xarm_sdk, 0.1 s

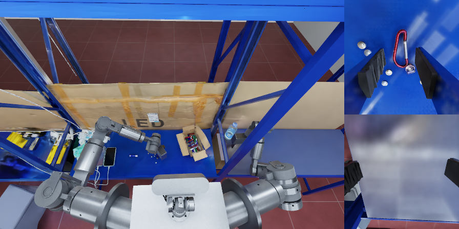R 408 -523 75, -2 1 -100, 2 -100 -1, 96. L 384 98 27, 0 -1 -100, -84 -54 1, 34. Camera -128 36 1299, 57 -4 -82, -4 -100 1
right.set_servo_cartesian([408.0, -523.3, 74.7, -179.3, 1.1, 1.4])
right.set_gripper_position(850)
left.set_servo_cartesian([383.9, 97.8, 27.1, 179.7, -0.2, -57.3])
left.set_gripper_position(301)

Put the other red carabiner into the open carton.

left.set_servo_cartesian([382.9, 98.0, 18.0, 179.7, -0.1, -57.4])
left.set_gripper_position(304)
